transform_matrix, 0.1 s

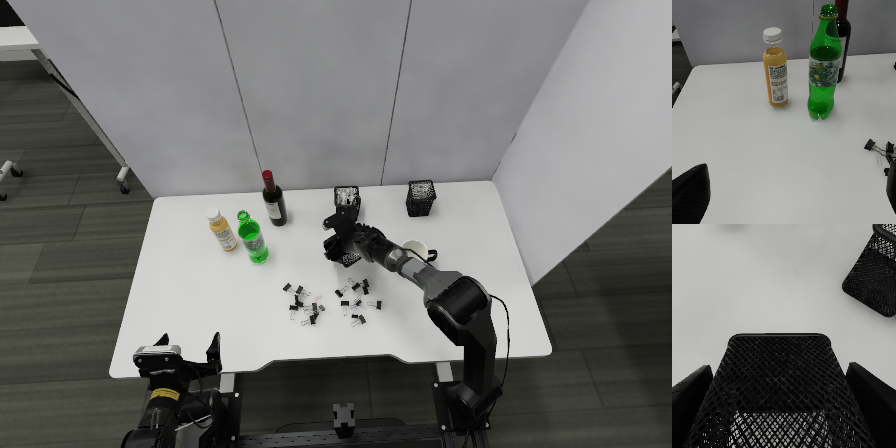R 418 -19 121, 50 34 -80, 55 -83 0, 74. L 114 299 269, 89 1 -46, -1 -100 -4, 99. Camera -95 -14 1040, 53 0 -85, -3 -100 -2
right matrix: 0.665 0.553 0.501 0.418 0.439 -0.833 0.337 -0.019 0.604 -0.004 -0.797 0.121; gripper: 0.074
left matrix: 0.464 -0.007 0.886 0.114 -0.038 -0.999 0.013 0.299 0.885 -0.040 -0.464 0.269; gripper: 0.099

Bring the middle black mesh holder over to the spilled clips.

right matrix: 0.649 0.584 0.488 0.409 0.463 -0.812 0.355 -0.007 0.603 -0.004 -0.797 0.118; gripper: 0.045
